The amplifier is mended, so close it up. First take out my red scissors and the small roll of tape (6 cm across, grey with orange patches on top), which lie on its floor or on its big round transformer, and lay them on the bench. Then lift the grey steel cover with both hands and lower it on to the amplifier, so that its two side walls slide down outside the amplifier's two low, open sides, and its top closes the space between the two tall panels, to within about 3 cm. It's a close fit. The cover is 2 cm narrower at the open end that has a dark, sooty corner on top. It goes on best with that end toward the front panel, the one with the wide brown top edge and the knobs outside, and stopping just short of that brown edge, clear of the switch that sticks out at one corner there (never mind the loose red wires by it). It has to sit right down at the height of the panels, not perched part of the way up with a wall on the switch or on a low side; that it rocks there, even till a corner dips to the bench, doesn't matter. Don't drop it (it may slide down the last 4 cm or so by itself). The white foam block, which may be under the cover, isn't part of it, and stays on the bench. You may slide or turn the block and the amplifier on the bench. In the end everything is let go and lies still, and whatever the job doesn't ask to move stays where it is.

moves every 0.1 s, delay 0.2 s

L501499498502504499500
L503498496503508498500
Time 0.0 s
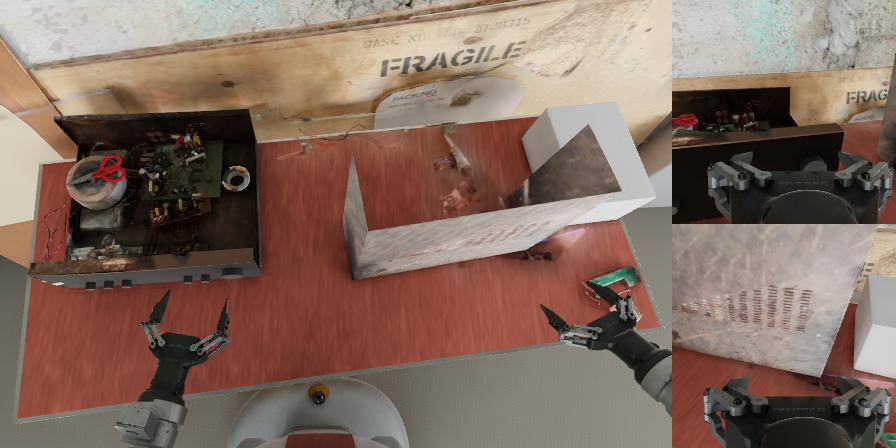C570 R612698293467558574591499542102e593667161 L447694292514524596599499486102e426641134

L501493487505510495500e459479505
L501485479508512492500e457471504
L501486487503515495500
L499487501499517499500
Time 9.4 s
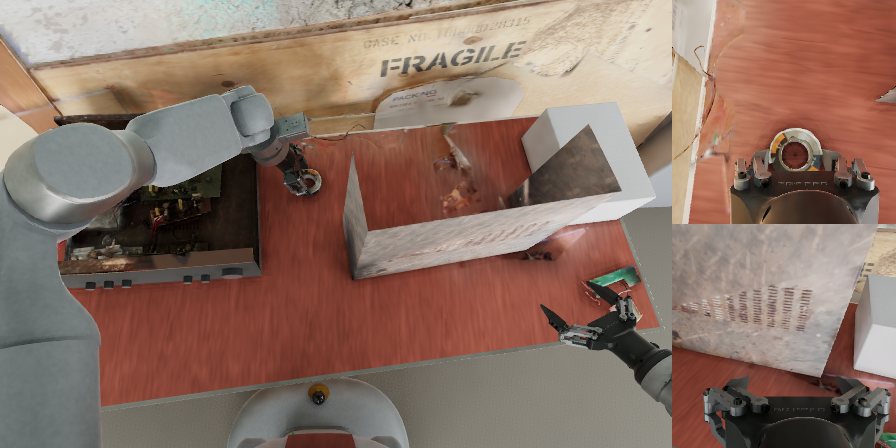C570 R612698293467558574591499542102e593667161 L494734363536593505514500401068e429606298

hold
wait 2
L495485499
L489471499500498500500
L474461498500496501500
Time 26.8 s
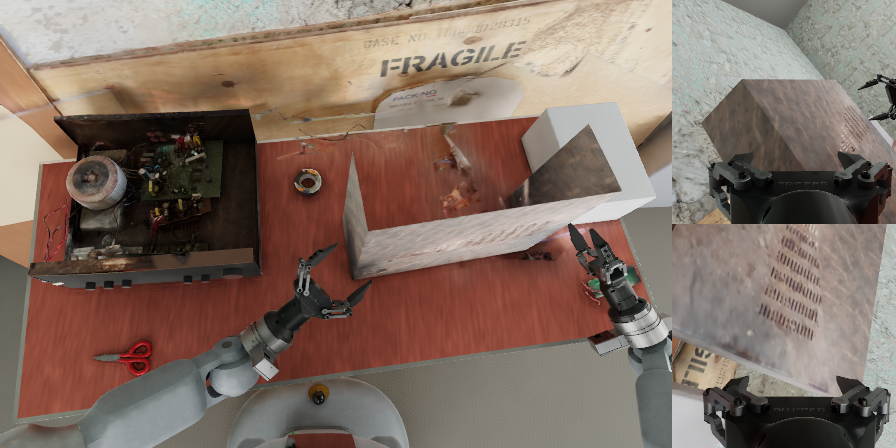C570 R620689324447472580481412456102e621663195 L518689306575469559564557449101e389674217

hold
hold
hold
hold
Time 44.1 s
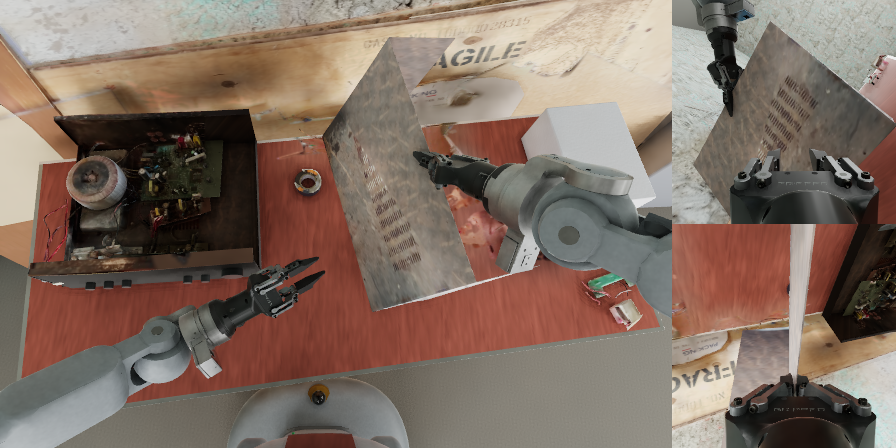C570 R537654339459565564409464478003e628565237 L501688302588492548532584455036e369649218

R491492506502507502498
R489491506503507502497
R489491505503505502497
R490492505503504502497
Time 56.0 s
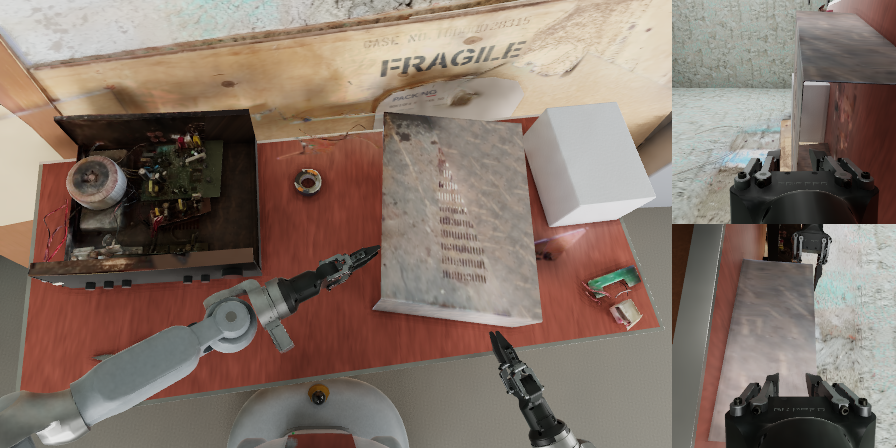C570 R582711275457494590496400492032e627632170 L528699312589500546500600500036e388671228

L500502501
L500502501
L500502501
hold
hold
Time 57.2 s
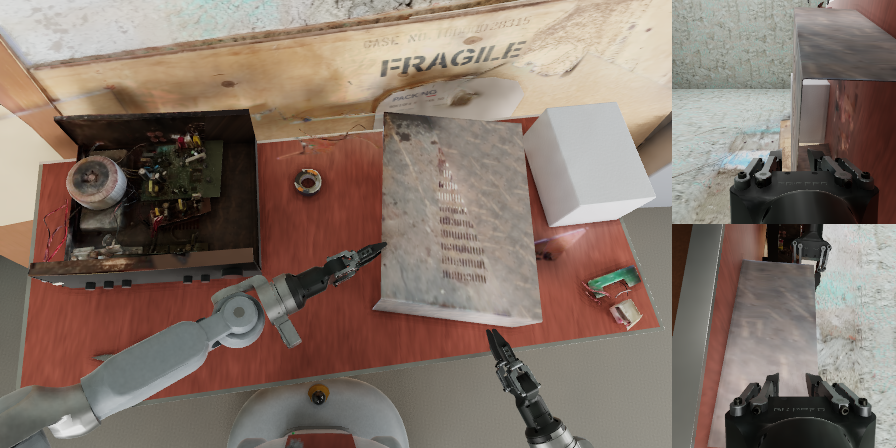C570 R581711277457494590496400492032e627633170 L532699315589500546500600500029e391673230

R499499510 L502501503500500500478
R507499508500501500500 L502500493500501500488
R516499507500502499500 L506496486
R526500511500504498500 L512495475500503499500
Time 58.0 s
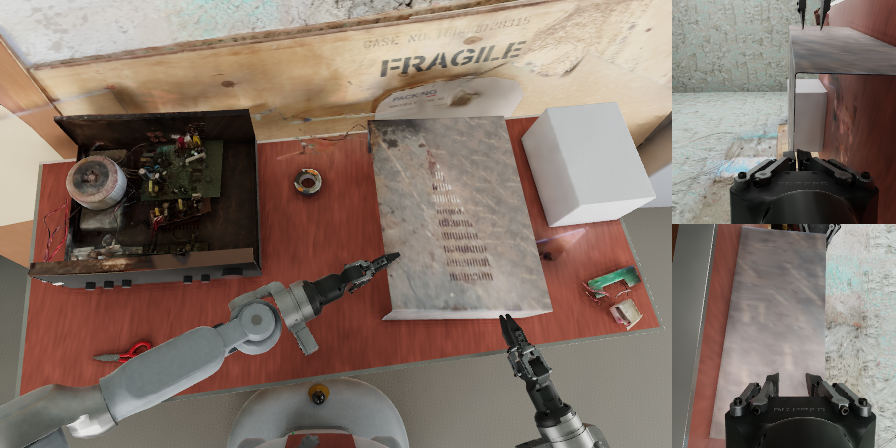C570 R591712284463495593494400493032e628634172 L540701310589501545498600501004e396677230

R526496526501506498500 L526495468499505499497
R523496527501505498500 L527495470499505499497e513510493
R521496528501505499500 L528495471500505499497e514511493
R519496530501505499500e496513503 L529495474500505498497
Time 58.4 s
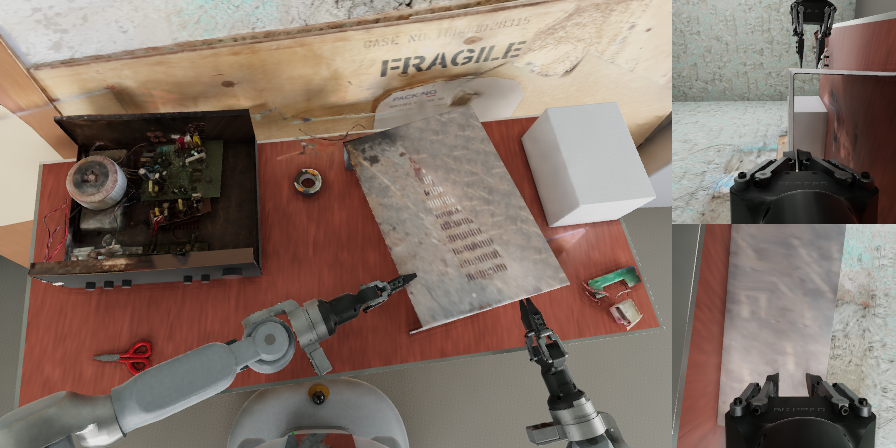C570 R602712292471497596491401494032e628636173 L548701300591501542498600500004e399679228

R517496531501505498500e496514503 L529495477500505498497
R513496528501505498500 L527496481500505499497
R509496525501504499500 L524495484500504499497
R501496501501502501500 L514496489500503499517
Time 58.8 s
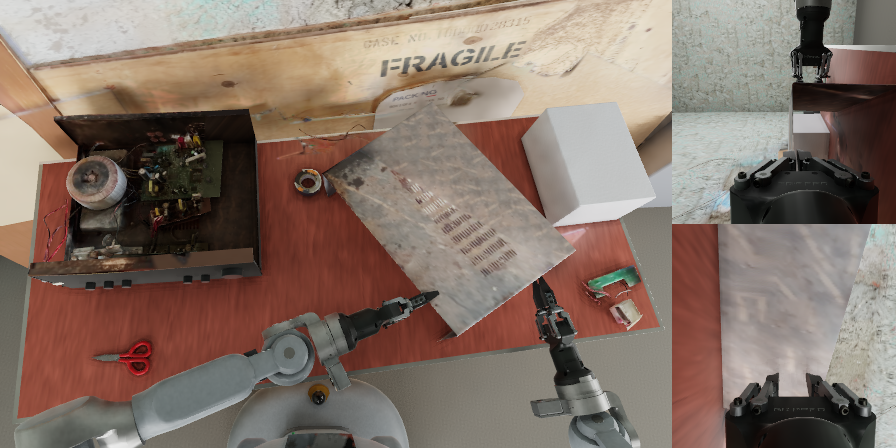C570 R610712303478497598488401495032e627640174 L558701292593501538499600500004e404683227

R495497478501500503500 L507495492500502499517
R488500467500500503500 L495495496500501499519
R483500468 L488497496500500499510
R480498469500500502500 L484499495500500500505
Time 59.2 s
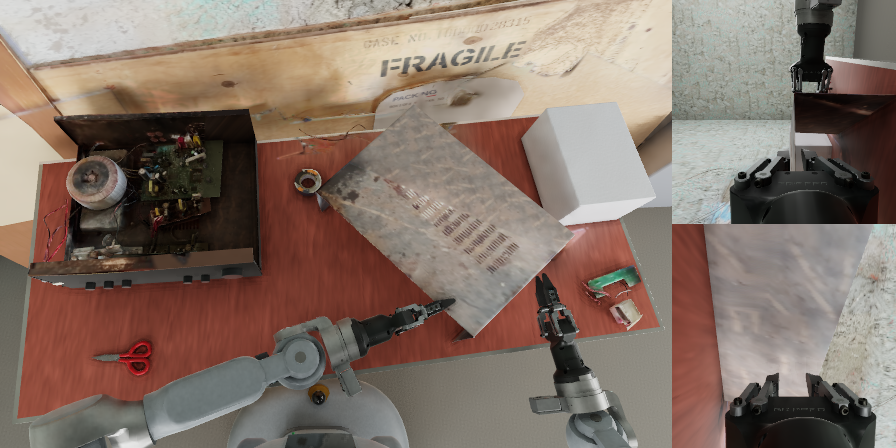C570 R610711301481496598489401494032e626640173 L563700288594500535499600500018e407684228

R487498480 L490497497
R486498480 L484496499500500499506
R481496475501500501500 L476497499499500499506
R478498470 L471500500
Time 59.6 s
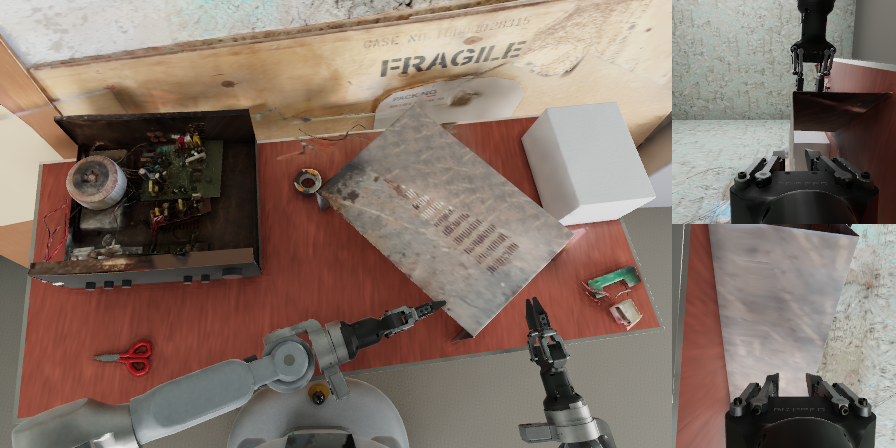C570 R603711291481496598491401494032e624637167 L557700287594500535499600500025e402682226

R486499480 L483496499
R486497481 L483497503500500500505
R481495476 L477498506501499500505
R477496471499499501500 L471500510501497500500e485489489
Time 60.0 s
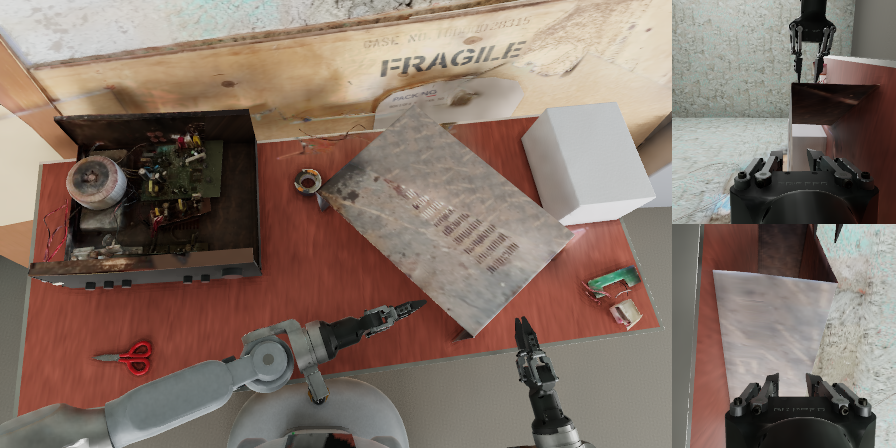C570 R596710281481495598492401493032e621634162 L548701287594501535499600499030e395678224

R485497481 L483499505e492495490
R484496483e492494488 L485499508501497500500
R479494478e489493485 L480499514502495500500
R476494474 L475502517502494500500
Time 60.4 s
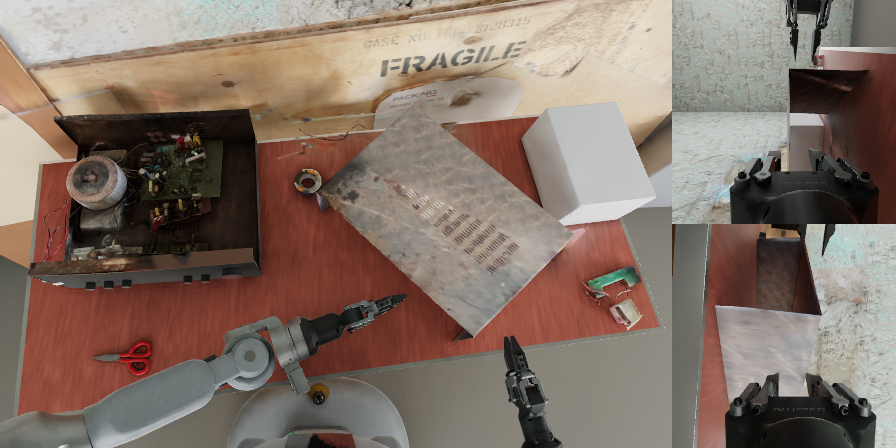C570 R588708272480496598492400494032e619630158 L540701291593501538499600500034e390674222

R484496483 L484501511501496500500
R480494490498501501500 L485501514500494500500
R472490492498501501500 L481499520501492500500
R465488489498501503500 L478499523501491500500
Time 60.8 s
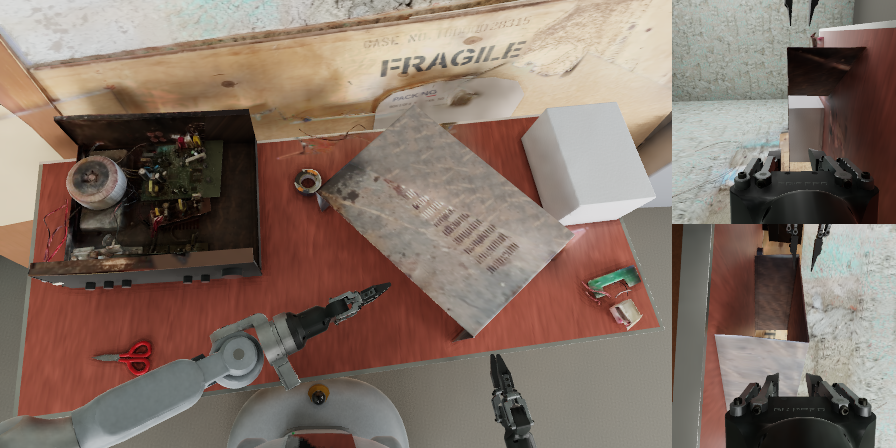C570 R580707264480496598492400495032e615628153 L532702296590500544499600502034e388672220

R480493494 L487499514500494499500
R486495510499501503500 L490498513500495499500
R487495522499501502500 L489497517499494499500
R486491524500501503500 L488495519499494500500
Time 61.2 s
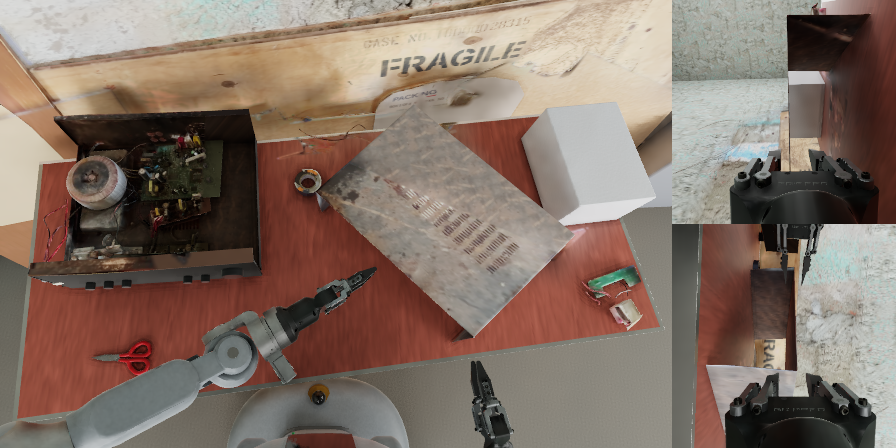C570 R570704262481498598494400497032e613626151 L526701303585500553499600502034e387672218

R489493519500501503500 L491496514499496500500
R492495513 L494495509500497499500e502502495
R495497512500501501500 L498496508e504504496
R497498512 L502497506
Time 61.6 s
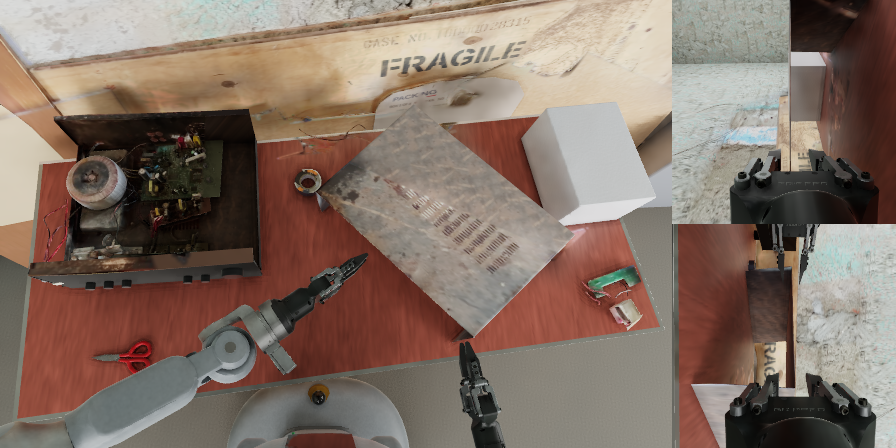C570 R565702270483499598498400498032e613630151 L522701310581500559499600501034e387672218

R498498511500500501500 L501497506500499499500
R499499508 L500499506
R499499507 L500499505
R498499506 L500499505500499500500
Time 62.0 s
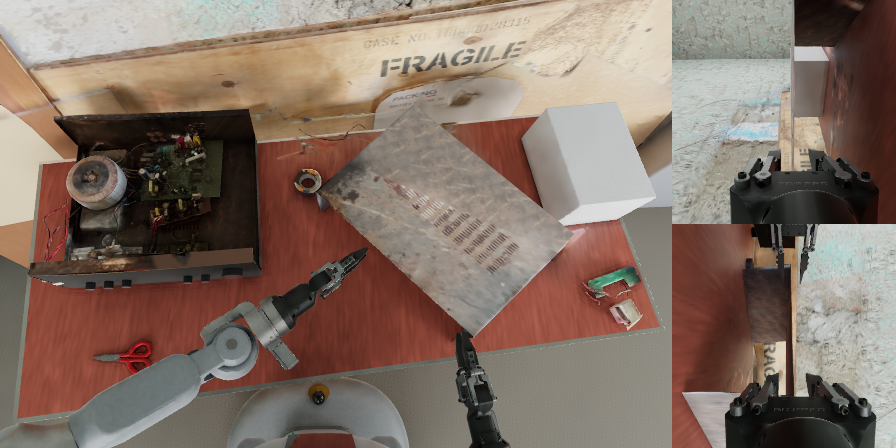C570 R564701274483499599498400499032e613632152 L522700312580500560500600501034e389673217

R498499506500500501500 L500498505
R499499506 L500498505499499500500
R499499506 L500499505
R499499504e497502498 L500497502
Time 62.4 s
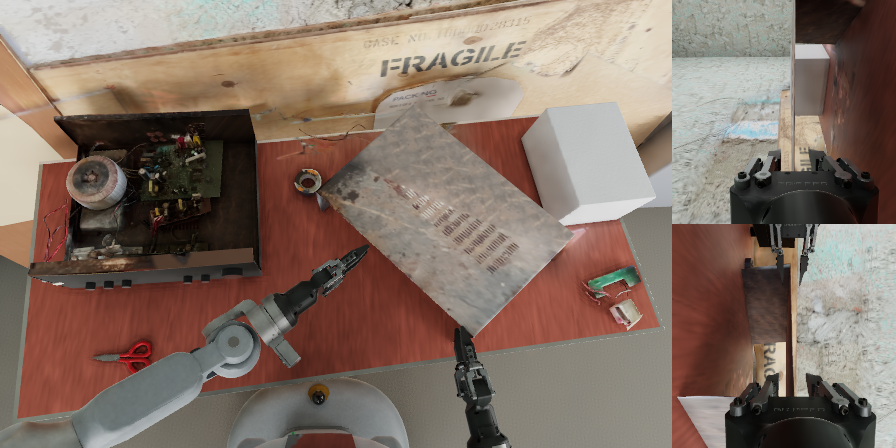C570 R563701276483499599499400499032e613634153 L523700314579500561500600500034e389674218

Re497501497 L500497501
L500498501
L499498501
L499498501
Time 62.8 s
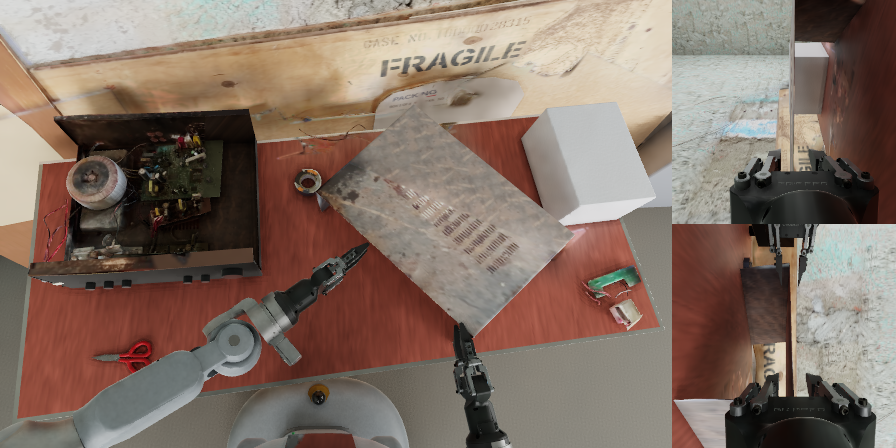C570 R563701278484499599499400499032e612634152 L523700314579501561499600500034e390674218

L500498500
hold
hold
hold
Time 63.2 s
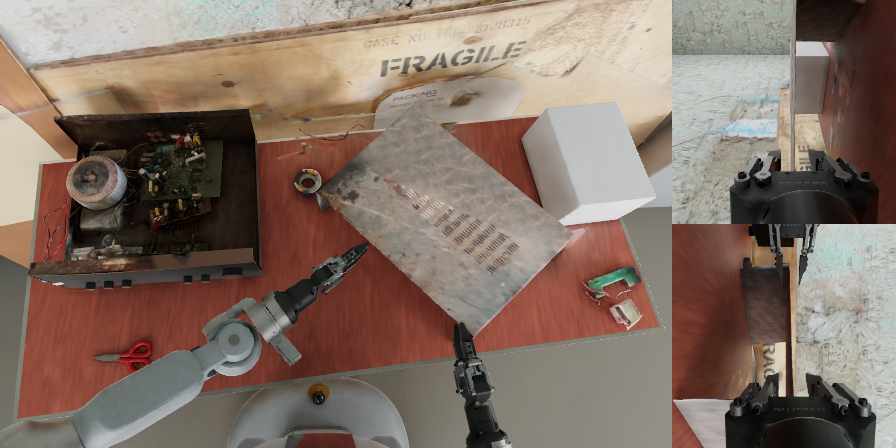C570 R563701278483499599499400499032e612635152 L523699315579500561500600500034e390674218

hold
R498501505 L502499505
R497501511500501501500 L505498510
R496499519 L509499517500500500496
R495498524500502500500 L511502520
R495497527500502500492 L512503521500501500491
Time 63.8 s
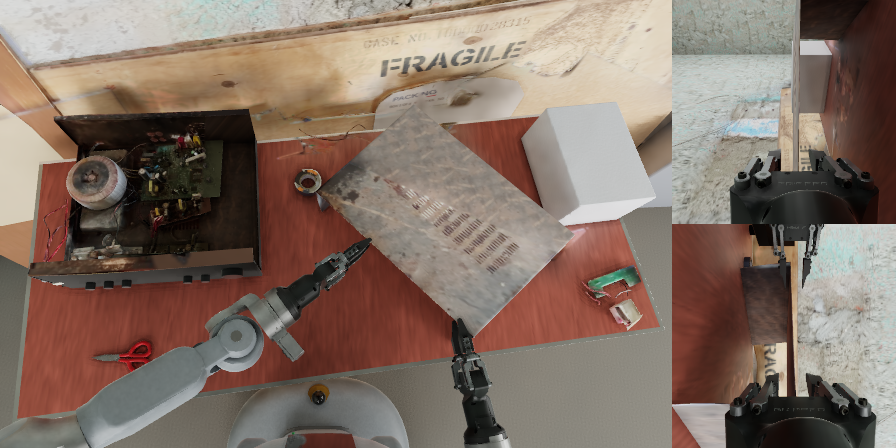C570 R562701281484500599500400500032e612637153 L525698317579500561500600500034e391675220

R494497526501502500492 L512504521500501500493
R495497522501502500488e490520503 L509504519500501501489
R495498518501501501492 L508504515500501501492
R498498510501501501478 L504503508500500501477
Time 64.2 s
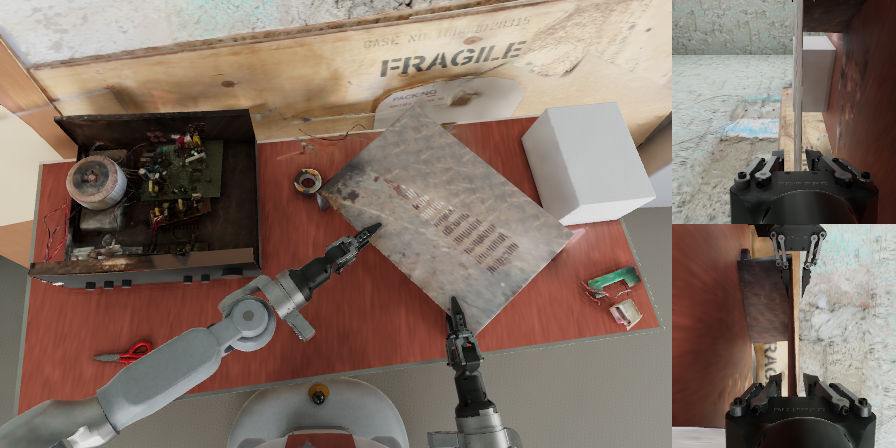C570 R561701291486500599499400500024e610644156 L530698325580500561500600500025e397679225

R500499504501500500481 L502502502500500500480
R500501500500500500491 L501498500500500499489
L501496501
L501496501
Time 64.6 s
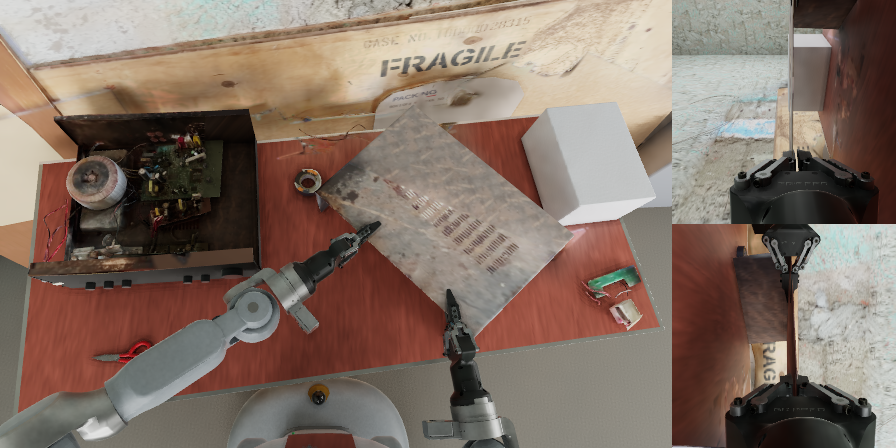C570 R560701294487500599500400500004e608647156 L531700328580501560499600500005e399680227

L501496501
R500489502 L500485501
R500478502501499500497 L499474501501499499496
R496463505503497500497 L494456502504497500496
R493452509505496500497 L489443504506495500496
R487449512507494501496e509490503 L481437504507494500496e487492491
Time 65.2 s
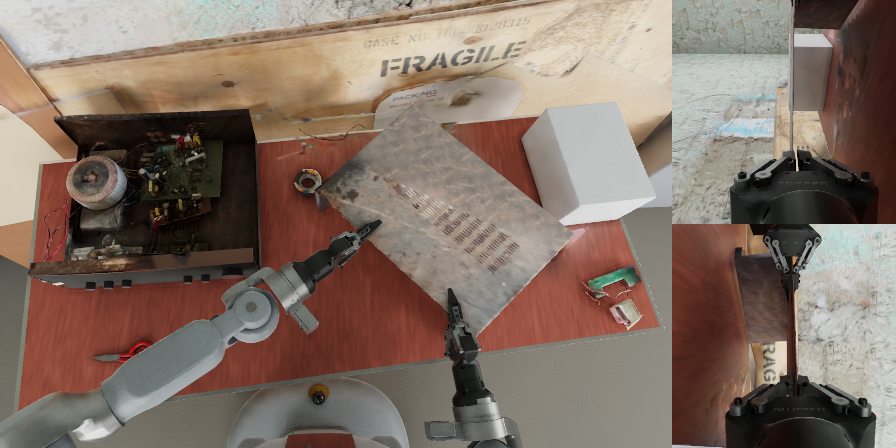C570 R559697294486501599501400501005e610645156 L530697328579503561498600499005e397679227

R483452512508493502496e507496505 L476439503508493500496e486491489
R477458513507492503496 L469445502508492500496
R473461514507491503496 L465448502508492501496
R473468512506492502496 L466456501507493501496
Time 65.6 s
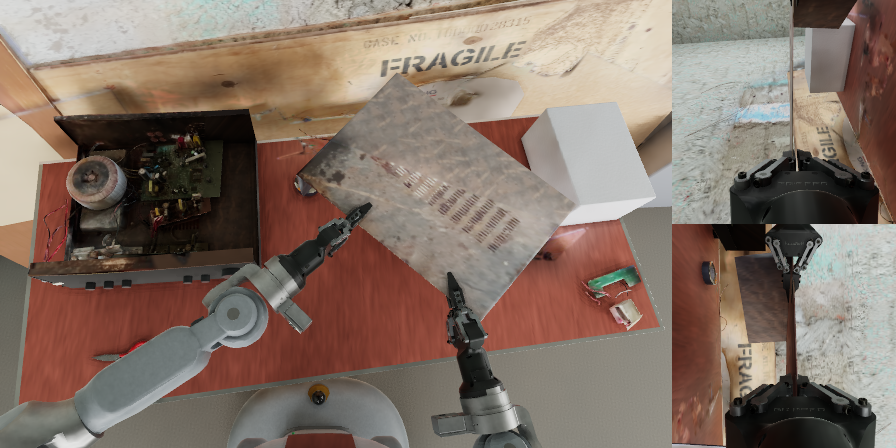C570 R554681298477493597503400494005e614641158 L522678329573500568495600505004e391675224

R474474510505494502496 L469464500506493500496
R475479508504495502496 L470470499505494500496
R474480508504494502497 L469472498504494500496
R472480508504494501496 L468472498504494500496
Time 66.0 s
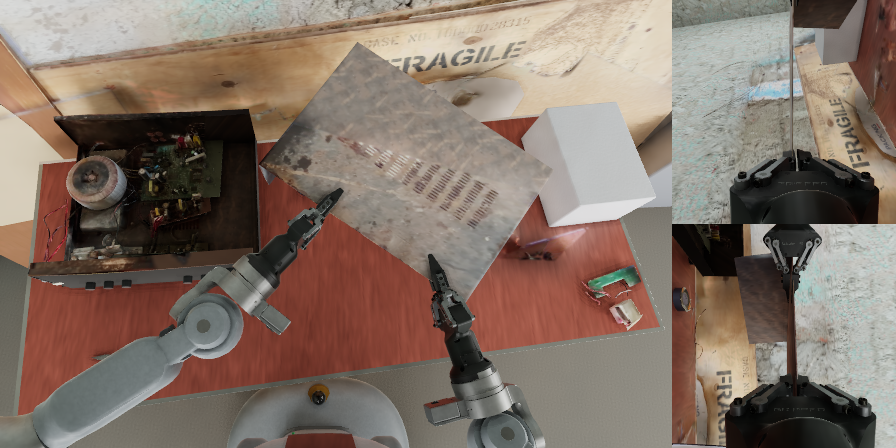C570 R543671303468487594507401489004e616646163 L508665330566498575492599510004e383668219

R473481507504494501496 L468474498504494500496e485483483
R472482507503494502496 L467476497504494500496e486482481
R470484507502494501496 L465479497504493500496
R471484507502494501496 L466480497504494500496
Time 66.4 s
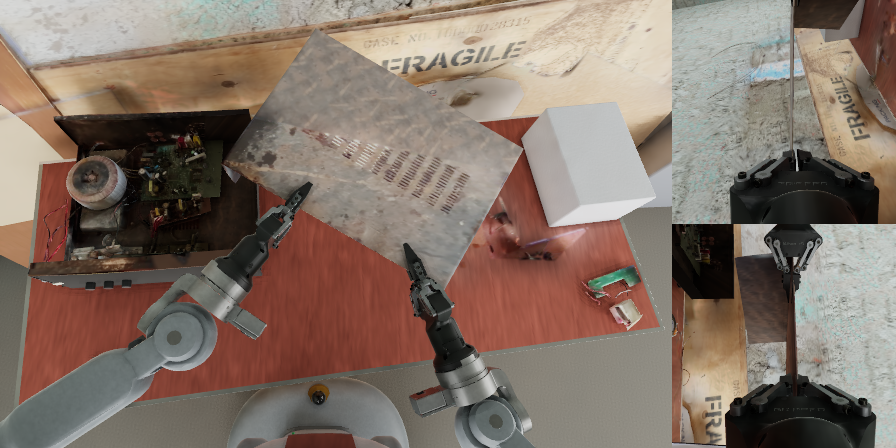C570 R532667306459484590509401487005e616652169 L495659329559497581489599511005e376660214

R470485506502494501496 L466481497503494499496
R469486506502495501496e488524514 L465482497503494499496
R470487506502495501496 L466483497503494500496e489475482
R470488507502494500496 L466485497503494500496e491476481
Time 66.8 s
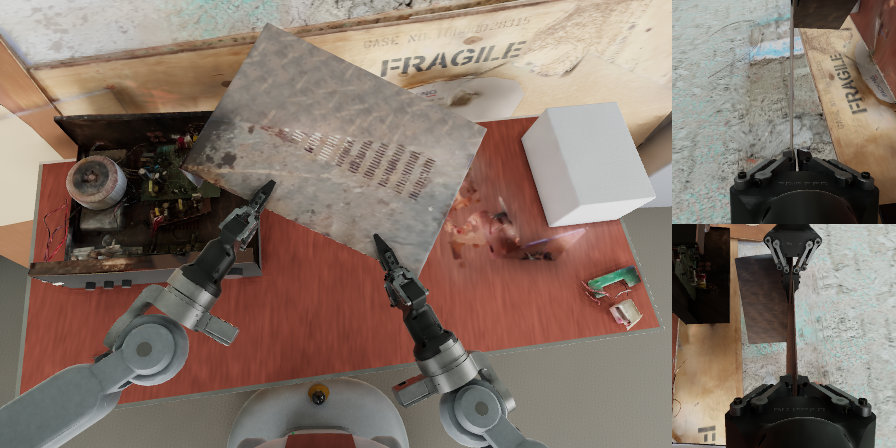C570 R519663308451484586510401488005e614660175 L480656328552497586488599511005e369649207

R469489508501494500496 L465487497503494499496
R469490507501495500496 L466488498502494499496
R469491507501495500496 L466489498502494499496
R469491508501494499496 L466490497503494499496e499483477
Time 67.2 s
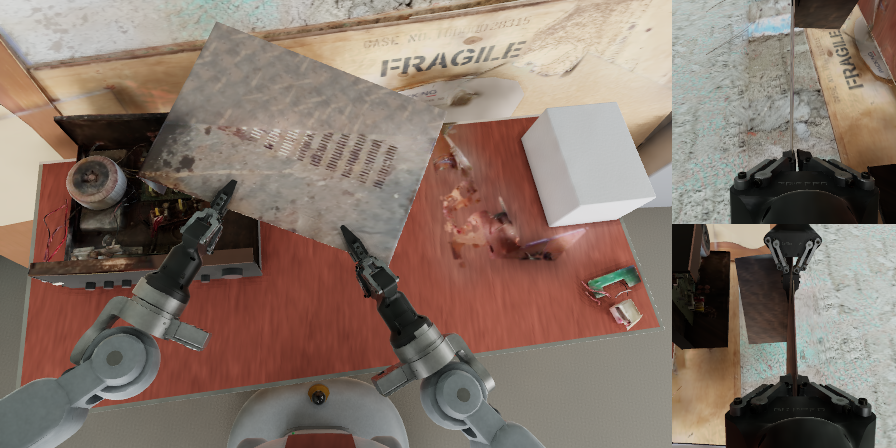C570 R506662311444485581511401489005e609669182 L465655327544497590488599509005e365637200

R470492508501494499496 L467491498502494499496e506495468
R469492508501494499496 L466492498502494499496
R467492509501494499496 L465492498502494499496
R468492509501494499496 L465493498502494498496
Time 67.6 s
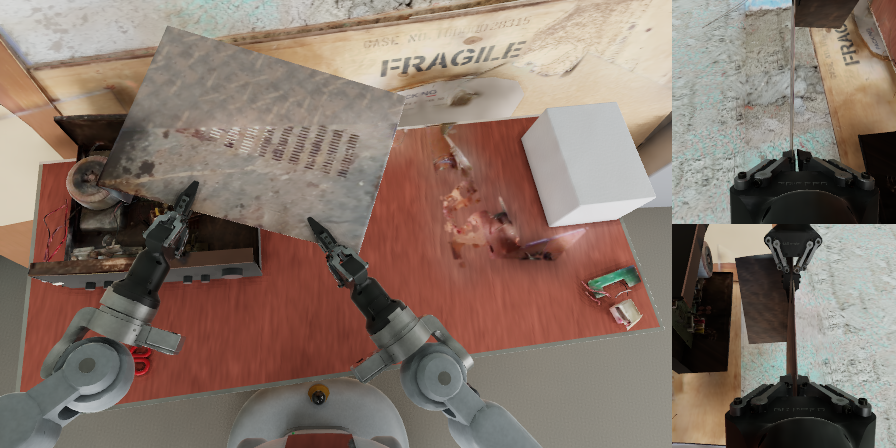C570 R493661313437487576510401491005e604677191 L451654326535497594490599507005e364630192

R468493509501494498496 L466494499502494498496e514507468
R467493509501494498496 L465495499502494498496e515508470
R467493509501494498496e476515527 L465495499502494499496
R467493510501494498496 L465495499502493498496
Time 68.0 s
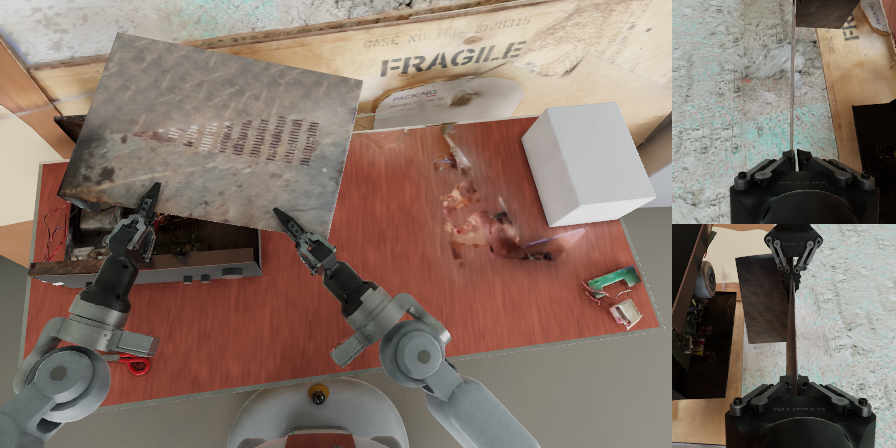C570 R479660317429490570507401493005e596684202 L436655326526497596493600505005e368630179

R466493511501494498496 L465495500502493498496
R467493511500494498496 L466495500502494498496
R468492511501494498496 L467494500503494498496
R471491510501494499496 L471492500503495499496
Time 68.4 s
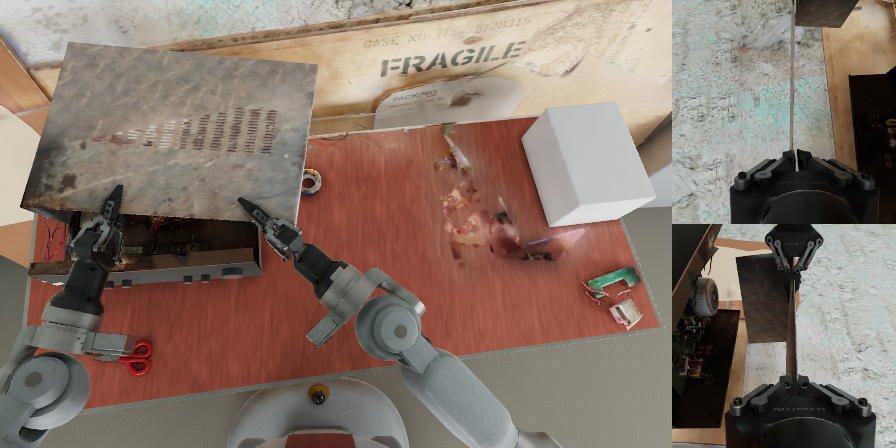C570 R465660320423493563504400494005e587689214 L421657325516497599496600503005e373631171

R476491509501495499496 L476492500502496499496
R481492507501497499496 L481492500502496499496
R487493505 L487493501502498500496
R490493504501498500496e501496520 L490492501502498501496
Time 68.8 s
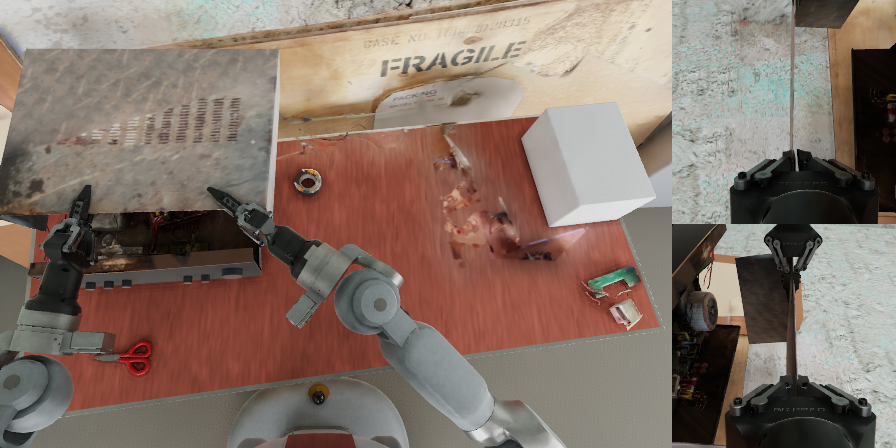C570 R454658324418496557501400494005e581691225 L410657325509496600499600504005e376631166

R490493503e504495522 L491491501
R491492503502498500496 L492491500502499500496
R493493502 L493491501
R494494502 L495491501502499501496
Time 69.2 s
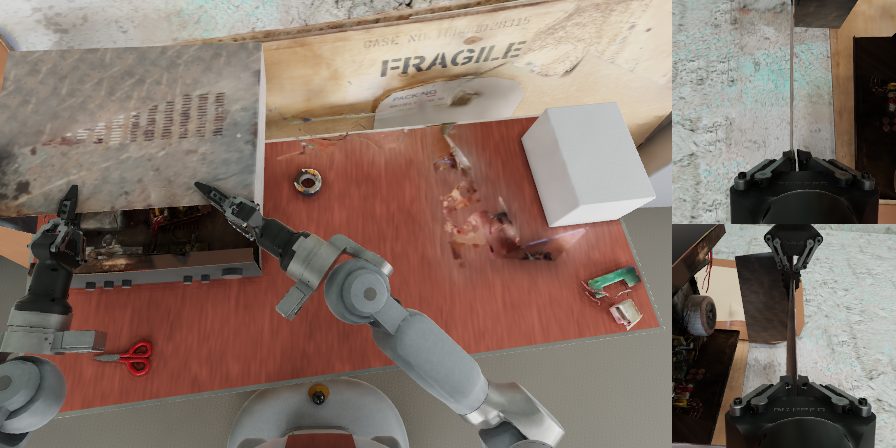C570 R450657325416496555500400494005e580690232 L405656325505496600499600504005e377632165

R495494502501499501496e502496513 L495492501
R494493502e504495515 L495492501
R495492502501499500496 L495491501503499500496
R496493501 L496492501
